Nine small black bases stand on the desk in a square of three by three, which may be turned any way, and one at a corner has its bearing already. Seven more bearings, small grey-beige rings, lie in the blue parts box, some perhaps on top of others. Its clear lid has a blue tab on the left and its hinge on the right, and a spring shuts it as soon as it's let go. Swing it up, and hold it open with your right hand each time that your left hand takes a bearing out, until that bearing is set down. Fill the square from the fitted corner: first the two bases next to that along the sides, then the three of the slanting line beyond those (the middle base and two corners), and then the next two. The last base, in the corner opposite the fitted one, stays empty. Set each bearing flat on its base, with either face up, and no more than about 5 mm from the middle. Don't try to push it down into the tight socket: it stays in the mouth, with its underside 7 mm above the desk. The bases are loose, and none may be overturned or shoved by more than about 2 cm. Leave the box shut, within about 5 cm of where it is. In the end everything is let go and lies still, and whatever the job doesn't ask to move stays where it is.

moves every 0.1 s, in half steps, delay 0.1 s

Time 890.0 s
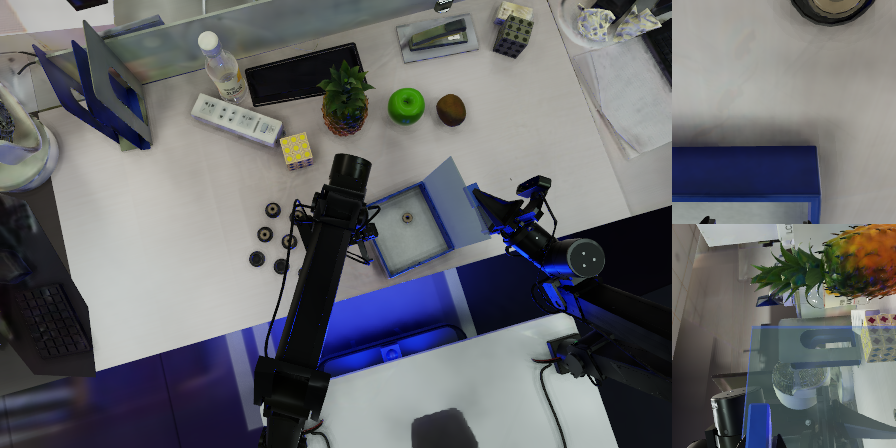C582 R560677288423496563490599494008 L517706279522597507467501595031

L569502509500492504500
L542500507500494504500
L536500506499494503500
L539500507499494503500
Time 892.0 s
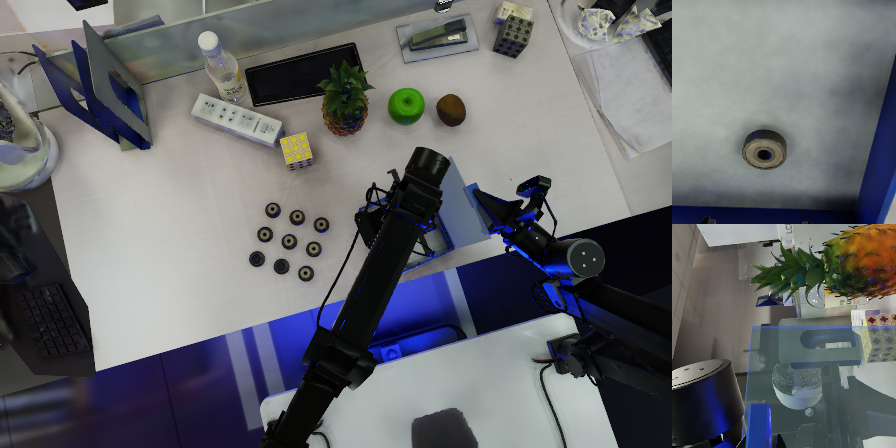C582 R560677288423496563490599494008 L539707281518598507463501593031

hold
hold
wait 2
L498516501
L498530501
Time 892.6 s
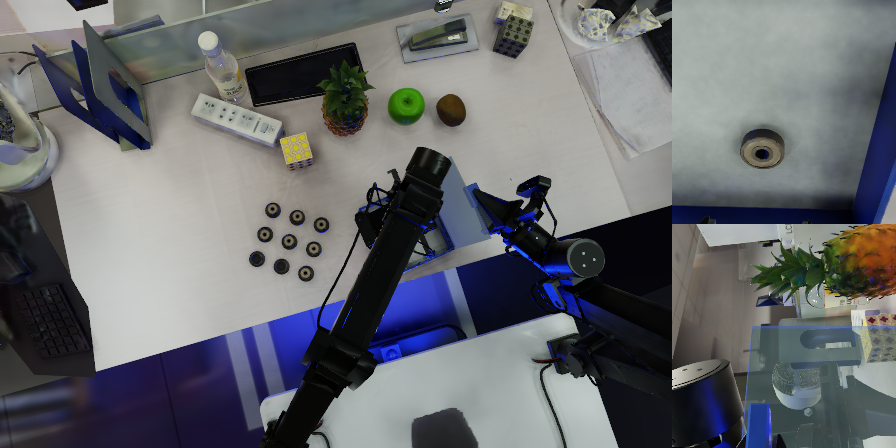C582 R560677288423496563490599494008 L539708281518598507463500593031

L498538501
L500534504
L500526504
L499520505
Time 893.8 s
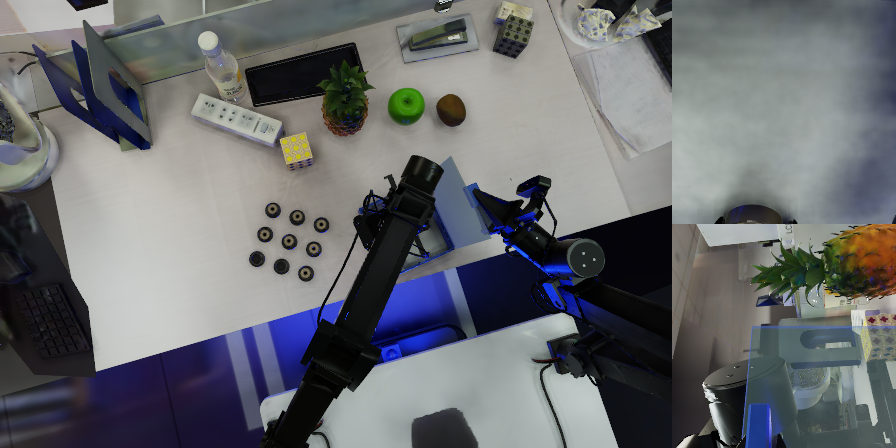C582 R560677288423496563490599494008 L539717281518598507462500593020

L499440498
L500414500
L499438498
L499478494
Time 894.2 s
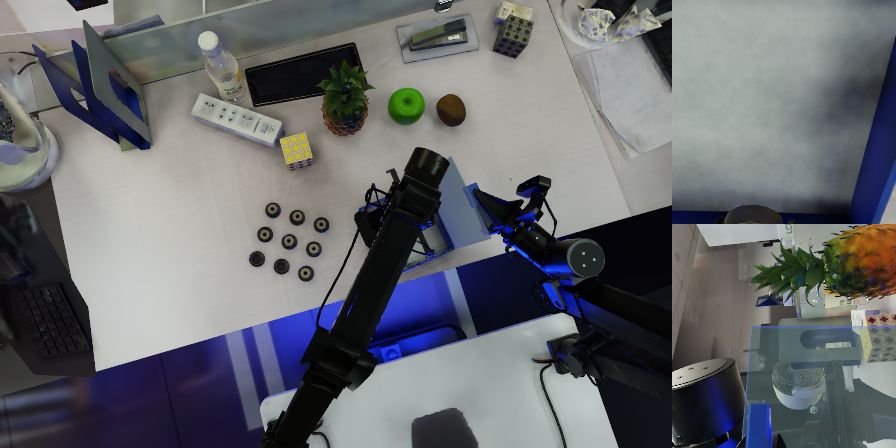C582 R560677288423496563490599494008 L539707282519598509462499593020

L499502494
hold
hold
L475502490
L448504480
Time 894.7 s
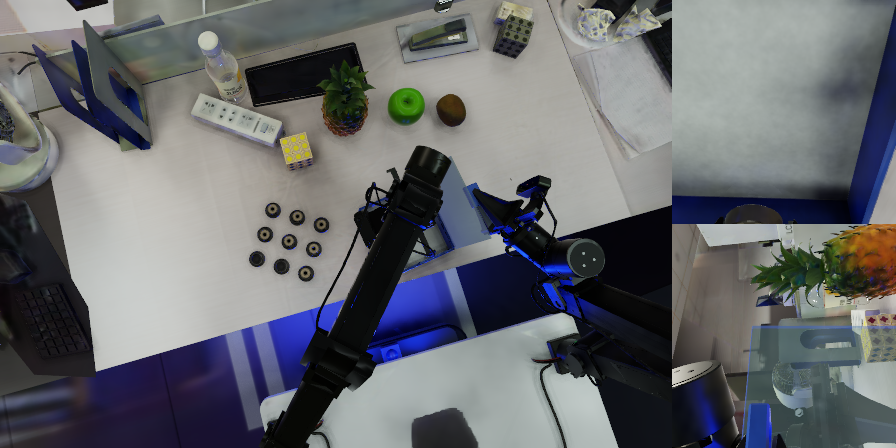C582 R560677288423496563490599494008 L539706281518598507462501593020

L434496477
L431490486508500498490
L433494482506502499490
L435498481504504500490
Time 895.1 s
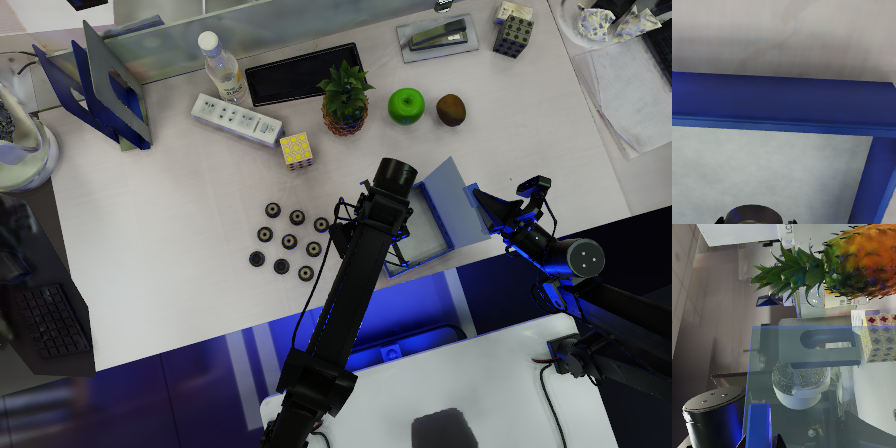C582 R560677288423496563490599494008 L525707275517598506460502592020

L434498480
L434498480505502497490
L434498480505502497490
L434498480505504497490
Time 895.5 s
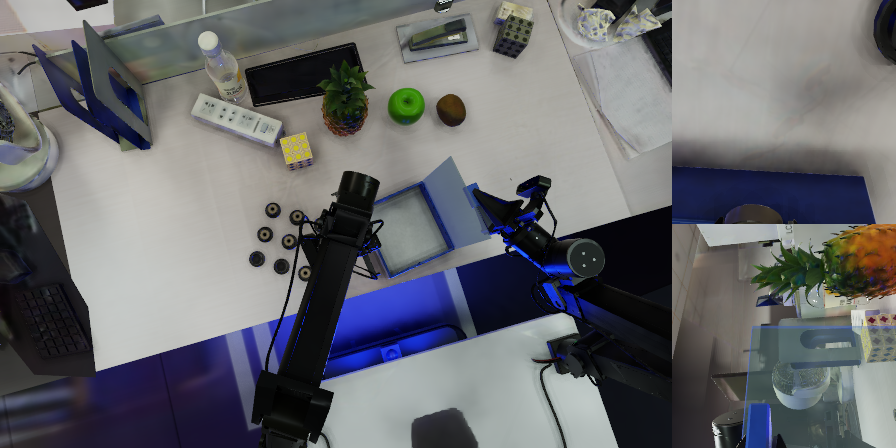C582 R560677288423496563490599494008 L510708270518598506460502592020

L432498481
L431498479
L433500478
L433500478
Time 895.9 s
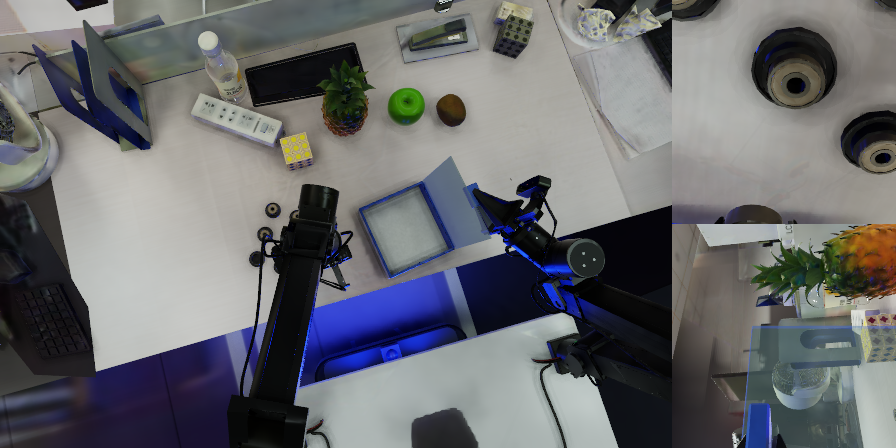C582 R560677288423496563490599494008 L497709265519598506461502592020

L433500478
L433500478
L432502476
L435502479
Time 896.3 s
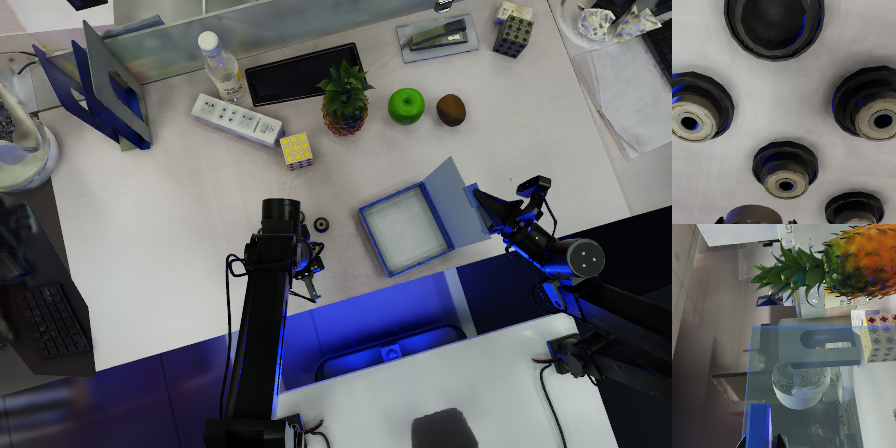C582 R560677288423496563490599494008 L484710260520598506461502592020

L459500487
L469506491
L474512492
L471514492
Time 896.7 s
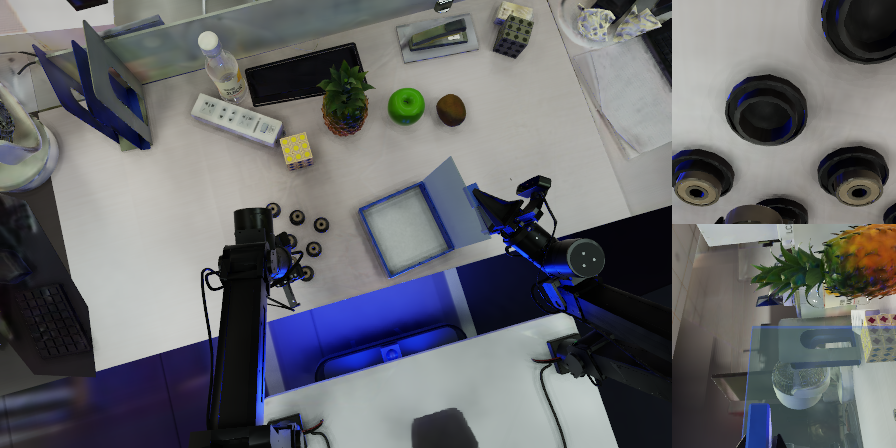C582 R560677288423496563490599494008 L478711257520598506462502592020

L479508496
L487510498
L491510501
L493512500
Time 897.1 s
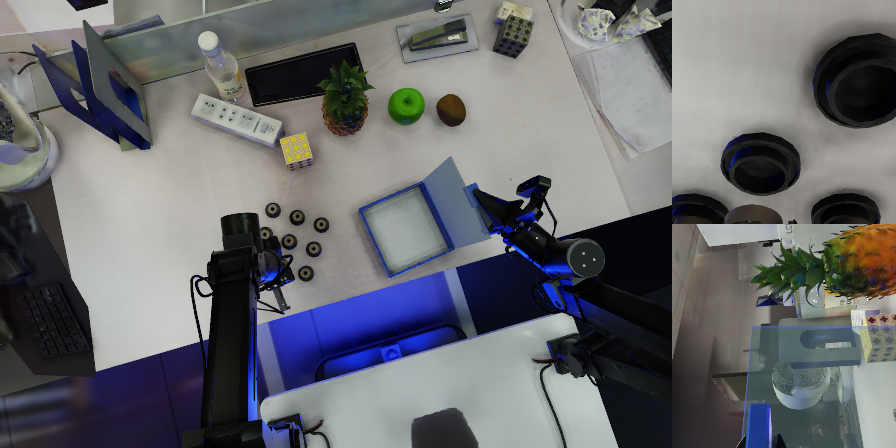C582 R560677288423496563490599494008 L474714256520598507462501592020

L493512500
L490514499
L490514499
L495510499
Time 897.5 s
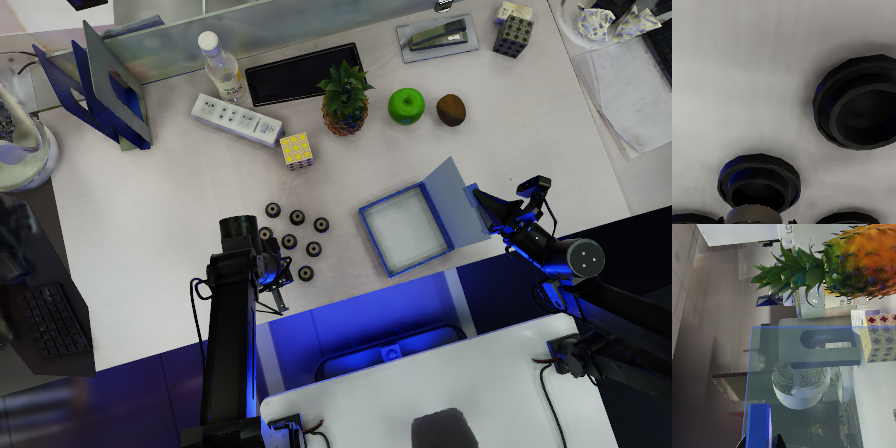C582 R560677288423496563490599494008 L472716255520598507462501593020

L498506501
hold
hold
hold
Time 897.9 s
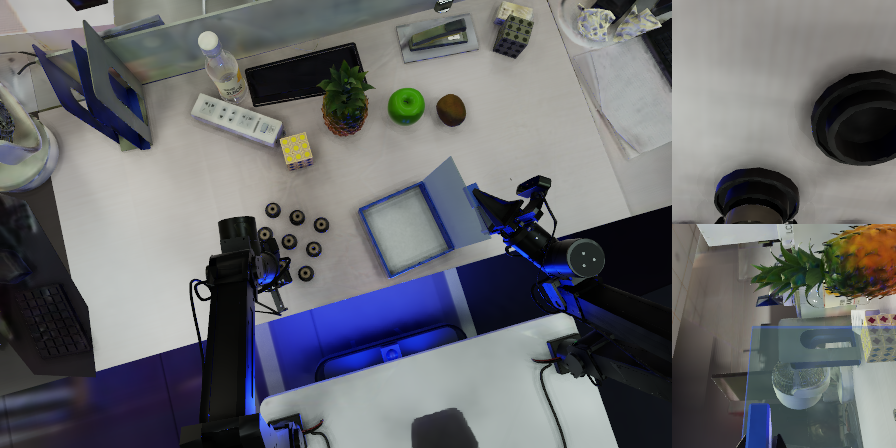C582 R560677288423496563490599494008 L472717255520598508462500593020

hold
L497504499
L497508499
L497506499500500500514
L500502500500500500511
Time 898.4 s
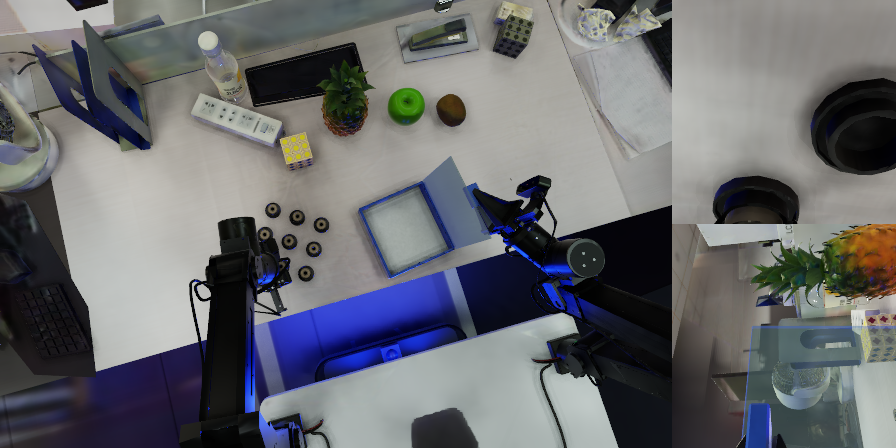C582 R560677288423496563490599494008 L472717255520598507463501593022

L498488501501500502508
L498476501
L498450504499500505500
L498428508496498512500
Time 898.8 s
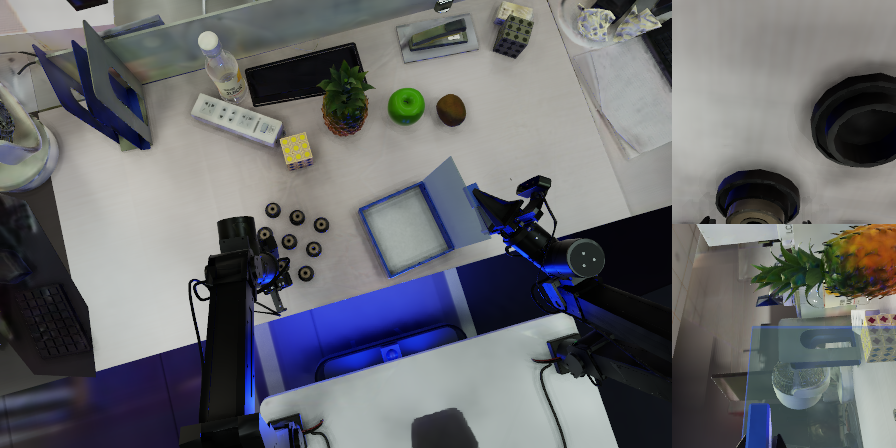C582 R560677288423496563490599494008 L472714256519598507463501593031

L499428505495498515500
R493498497504500495493 L501432509493498516500
R485498495505500490493 L500430516492498517500
R484498493504500488493 L501438521491498515500
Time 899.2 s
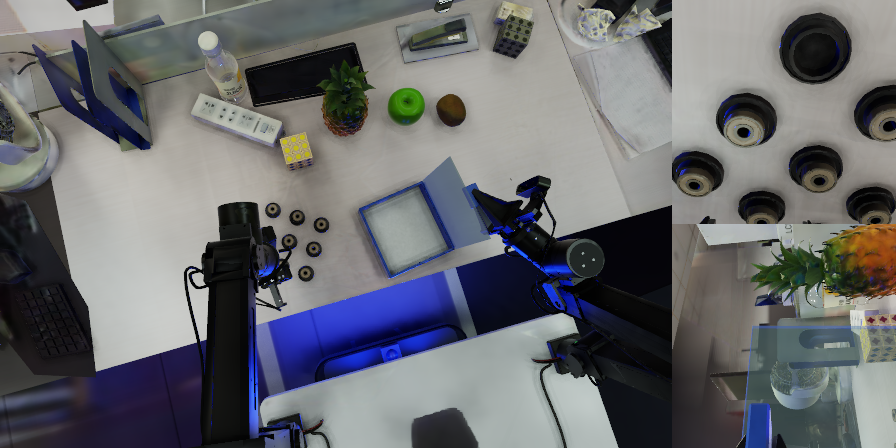C582 R559677287423497563493600496008 L472700260510599506463498593031

R478498490507500481493 L503442520491498515500
R469498488510500475493 L500440523489498516500
R469498488510500475493 L500440523491498515500
R465502484512500469493 L499468505492498510500
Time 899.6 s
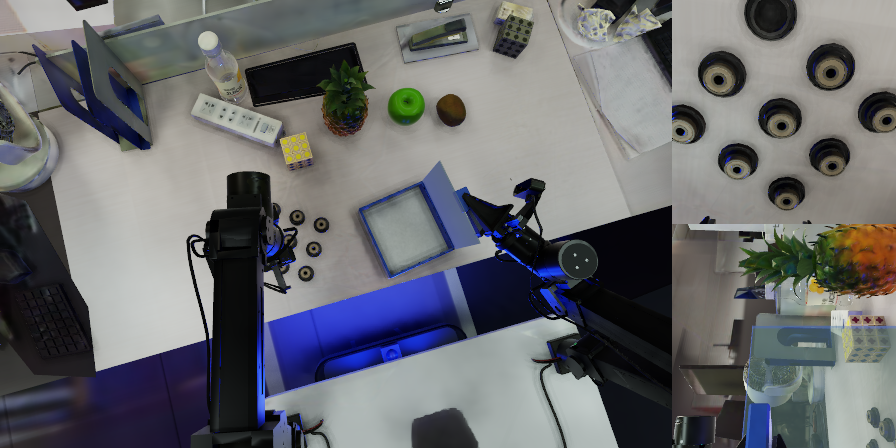C582 R555677286423503563505600501008 L473689266503600503463499593031

R458504481514500466493 L496490493494498506500
R454508482515500460493 L496498493
R454510482515500460493 L496498498
R456514482516500462492
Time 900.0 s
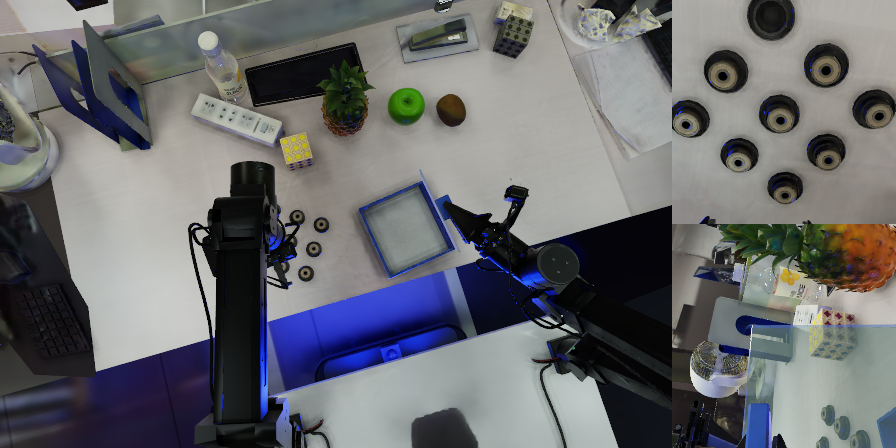C582 R545678281425517563531594512008 L473687266501600500463501593031

R459516483518502461492
R460518485518502461492
R460520485518502461492
R464522487519502462492
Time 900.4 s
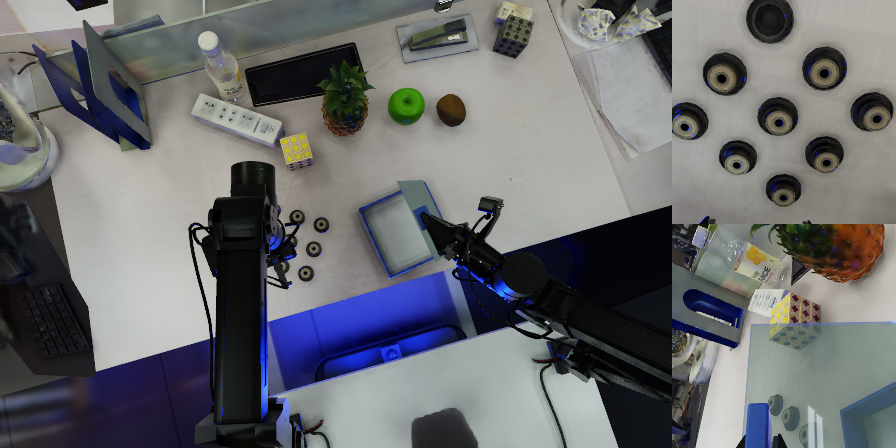C582 R536682277430529565555581522008 L473687266500600500462500593031

R465524489519502462492
R468526489519502462492
R470528490518502463492
R471528492519502465492
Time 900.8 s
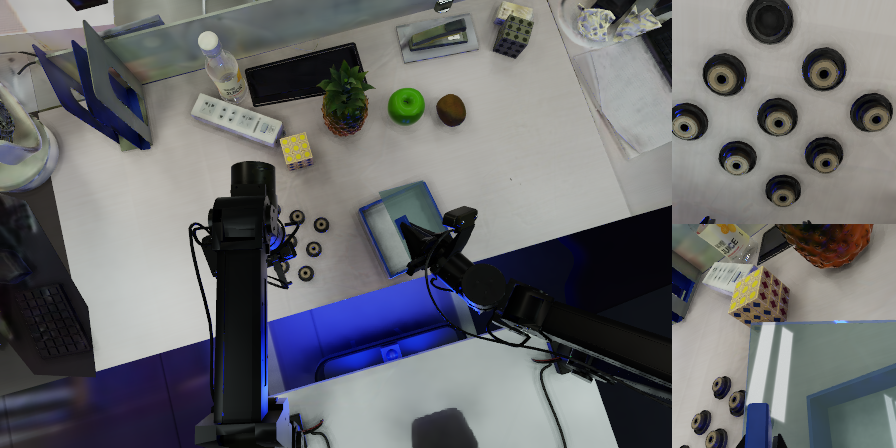C582 R530689274439539568574560531008 L473687266500600500462500593031

R473530493519504465492
R475530494521504466492
R476530496520504467492
R478528499521502469492
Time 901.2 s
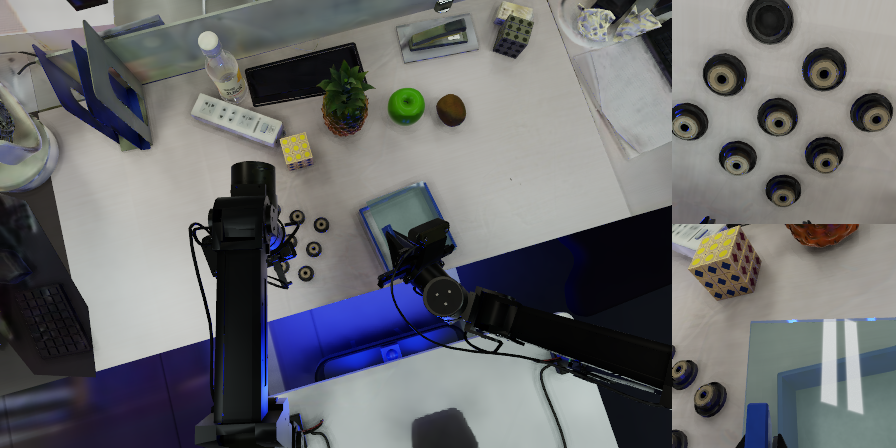C582 R525698271450547573586533538008 L473687266500600500462500593031

R479528501520502471492
R483522503519504474492
R484516505518504480492
R487508506515504486492
